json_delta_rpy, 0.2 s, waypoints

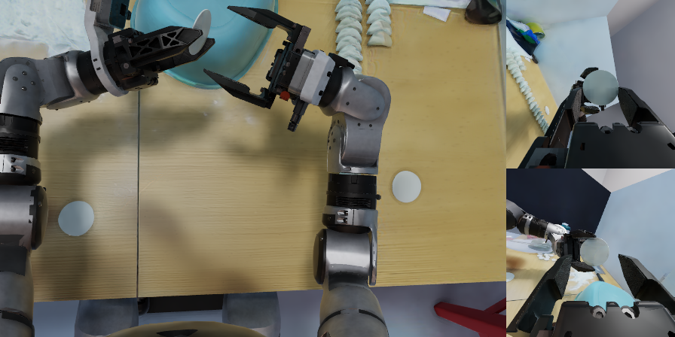R 343 -50 222, 31 93 18, 86 -36 36, 65. L 352 -21 221, 20 -91 36, -24 31 92, 50. Camera 147 -3 703, 13 -15 -98, -3 -99 15

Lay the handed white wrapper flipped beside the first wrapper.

{"right": {"position": {"x": -6.5, "y": -16.4, "z": -6.8}, "rotation": {"roll": -0.8, "pitch": 3.5, "yaw": -3.0}, "grip": 0.80}, "left": {"position": {"x": -8.4, "y": 3.8, "z": -9.7}, "rotation": {"roll": 4.4, "pitch": -3.1, "yaw": -1.0}, "grip": 0.59}}
